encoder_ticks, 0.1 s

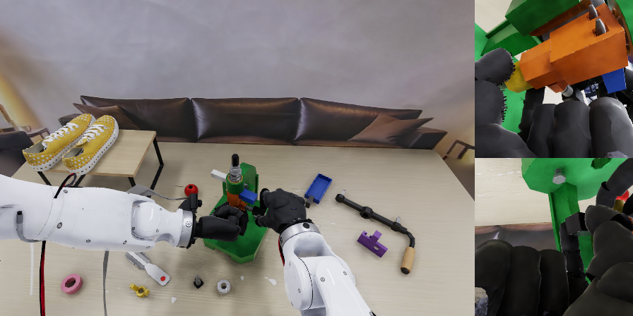R joints -103 -86 74 -109 -82 8 11, 459 -66 141, 34 63 -70, -90 42 -6, 14, tips -37 -136 193, -18 -152 190, -42 -128 96, -29 -131 86, -8 -124 83. L joints 10 -61 44 -80 124 33 9, 489 -5 114, 86 -26 -43, -29 -96 0, 24, tips -14 136 199, -9 163 184, -28 134 93, -16 135 89, 2 128 78. Camera 83 -17 686, 72 1 -69, 1 -100 -1
879,1072,2891,806,1117,2140,2169,14,-37,-136,193,-18,-152,190,-42,-128,96,-29,-131,86,-8,-124,83,2167,1351,2543,1136,3462,2422,2149,24,-14,136,199,-9,163,184,-28,134,93,-16,135,89,2,128,78

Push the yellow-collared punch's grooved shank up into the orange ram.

884,1068,2885,811,1114,2141,2170,0,-37,-136,193,-18,-152,191,-42,-128,96,-29,-131,86,-8,-124,83,2167,1351,2543,1136,3462,2422,2149,0,-14,136,199,-9,163,184,-28,134,93,-16,135,89,2,128,78
